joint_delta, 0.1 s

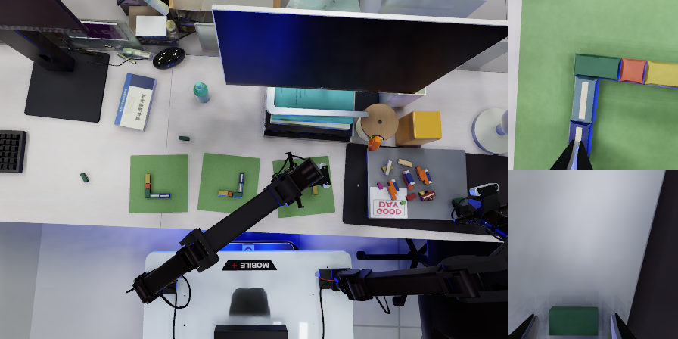R joints -70 131 107 -60 -32 -82, 245 -705 35, 48 11 -87, 24 -97 1, 47. L joints -55 143 130 -54 -4 26, 335 -165 35, 22 -30 -93, -97 -19 -16, 0. Camera 273 4 958, 9 -3 -100, -1 -100 3

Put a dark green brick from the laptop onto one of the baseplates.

R501505500500500508501
